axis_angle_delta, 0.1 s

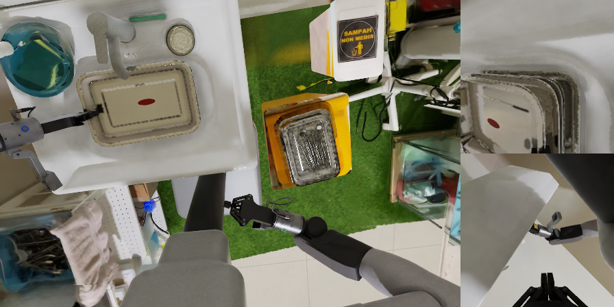R 132 -95 88, 41 91 0, -65 29 70, 0. L 409 246 22, 4 -54 -84, -1 84 -54, 9. Camera 508 -149 747, -33 4 -94, -10 -99 -1

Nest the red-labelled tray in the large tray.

right position: 0.0 0.0 0.0
left position: -0.1 -0.1 -0.7; rotation: 0.98 0.11 0.14 0.9; gripper: 0.0
